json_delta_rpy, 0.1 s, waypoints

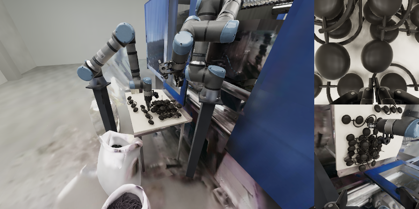R -164 -236 474, 64 14 -76, 60 52 61, 88. L 37 17 69, 0 -1 -100, -80 -61 1, 6. Camera -892 -316 745, 82 22 -53, 26 -97 0

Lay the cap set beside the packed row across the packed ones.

{"right": {"position": {"x": -0.2, "y": -0.5, "z": 0.0}, "rotation": {"roll": -0.3, "pitch": 0.0, "yaw": 0.4}}, "left": {"position": {"x": -5.5, "y": 8.8, "z": 45.3}, "rotation": {"roll": 0.4, "pitch": 0.3, "yaw": -0.3}, "grip": 0.00}}
